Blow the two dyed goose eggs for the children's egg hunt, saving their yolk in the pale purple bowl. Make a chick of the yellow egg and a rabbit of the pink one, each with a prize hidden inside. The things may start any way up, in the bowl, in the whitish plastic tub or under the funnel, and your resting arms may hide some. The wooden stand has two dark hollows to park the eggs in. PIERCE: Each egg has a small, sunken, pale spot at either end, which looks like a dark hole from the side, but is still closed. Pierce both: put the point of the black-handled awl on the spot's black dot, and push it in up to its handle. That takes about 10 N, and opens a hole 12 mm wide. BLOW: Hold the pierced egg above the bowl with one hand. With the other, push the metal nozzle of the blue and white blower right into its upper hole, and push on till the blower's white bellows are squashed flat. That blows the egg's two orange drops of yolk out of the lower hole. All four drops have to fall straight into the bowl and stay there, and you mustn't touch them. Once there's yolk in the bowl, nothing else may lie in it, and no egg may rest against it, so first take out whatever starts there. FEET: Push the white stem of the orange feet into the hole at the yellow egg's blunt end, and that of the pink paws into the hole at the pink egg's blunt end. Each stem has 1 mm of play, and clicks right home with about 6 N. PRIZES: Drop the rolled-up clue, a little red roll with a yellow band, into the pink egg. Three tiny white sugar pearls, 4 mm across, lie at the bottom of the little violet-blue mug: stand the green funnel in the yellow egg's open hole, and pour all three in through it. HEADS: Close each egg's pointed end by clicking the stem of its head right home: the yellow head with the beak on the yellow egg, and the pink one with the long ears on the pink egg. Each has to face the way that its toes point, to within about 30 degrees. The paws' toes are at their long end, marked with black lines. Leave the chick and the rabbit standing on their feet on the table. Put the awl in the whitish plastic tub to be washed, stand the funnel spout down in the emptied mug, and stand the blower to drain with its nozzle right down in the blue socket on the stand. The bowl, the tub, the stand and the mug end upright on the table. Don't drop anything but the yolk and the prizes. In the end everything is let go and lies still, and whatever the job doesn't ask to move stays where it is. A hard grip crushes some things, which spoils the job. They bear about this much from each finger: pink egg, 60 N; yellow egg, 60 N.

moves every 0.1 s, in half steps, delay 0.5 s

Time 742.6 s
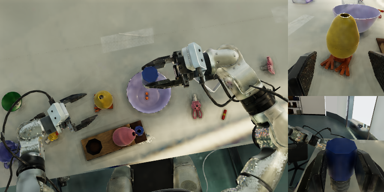C578 R498639291402498478478497598033e568643262 L458692286584525548550498413057e435661226

L464502501462468498500
L462502500464466499500
L462500500464466497500
L462500500466464497500
L460500500466464497500
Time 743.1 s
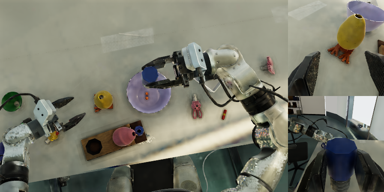C578 R498639291402498478478497598033e568643262 L451689285574539555565480427057e429652221

L458500498466462497500
L458500498468462497500
L458502496468460497500
L458500498470460497500
L458498498472460498500
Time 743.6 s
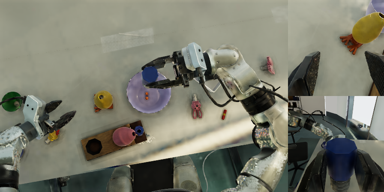C578 R498639291402498478478497598033e568643262 L443690285559554560580465452057e428645219

L456498497472460498500
L454498495472458498500
L454496495474456498500
L457498493476456498500
L456496495476456498500e501512504
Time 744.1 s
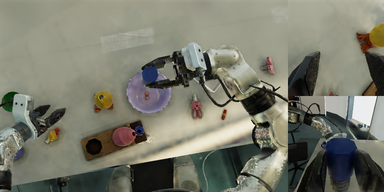C578 R498639291402498478478497598033e568643262 L435690285544567560589457484057e428641218

L456494495478456499500e501518506
L458492496480456499500
L458486498482456499500
L462492496482456497500
L462490494484456498500
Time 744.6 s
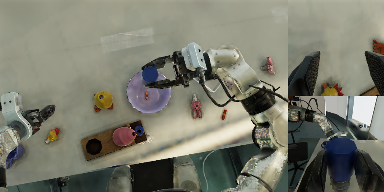C578 R498639291402498478478497598033e568643262 L426691284525579556589459519057e428640220

L459488492486458500500
L473488494492472501500
L477490494493474503500
L480490497493476503500
L480492497494476501500
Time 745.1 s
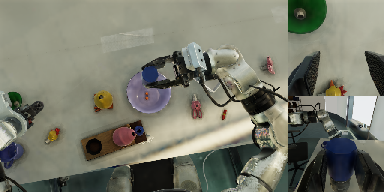C578 R498639291402498478478497598033e568643262 L418692284506588548577466553057e429647223

L483490495496484501500
L488492498496484501500
L488494500495482503500
L486492502495478503500
L488490502495484503500
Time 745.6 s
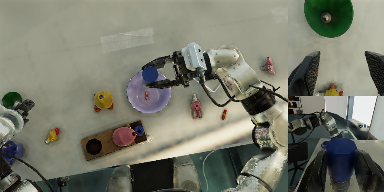C578 R498639291402498478478497598033e568643262 L412691283494591542564471572057e432654227

L497490506500492502500e510506516
L499492504e506504511
L498496500
L496492499499504504500
L500492500
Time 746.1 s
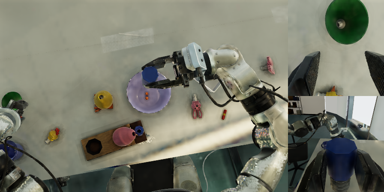C578 R498639291402498478478497598033e568643262 L409691282486592536552476582057e433656230

L500494500
L498492500
L498494500
L498494500
L498494502
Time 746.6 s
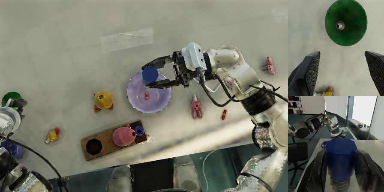C578 R498639291402498478478497598033e568643262 L409691283487592536550475583057e434657231

L498494500
L498494500
L500492500499504504500
L500494500499504506500
L500492500499504504500
L502492502
L502494502
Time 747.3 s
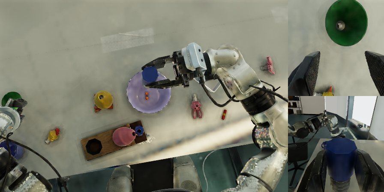C578 R498639291402498478478497598033e568643262 L409691283487592536550475583057e434657231

L502494502
L502494502
L502494502
L502494502
L500492502
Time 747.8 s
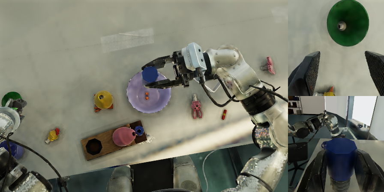C578 R498639291402498478478497598033e568643262 L409691282486593535550476583057e434657231

L500494502
L502494502
L500494500
L500494500499504504500
L500480498503504509500
L503466494504504513500
L493454509513506520525
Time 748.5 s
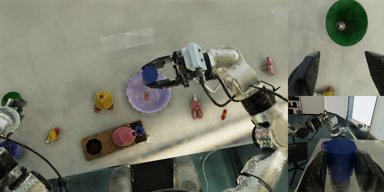C578 R498639291402498478478497598033e568643262 L409691283487592536550475583057e434657231

L478448523518506527525
L460454526517504537514
L457460528516502539500
L468468523516502541500
L477476517516502543500
L490482513518502543500
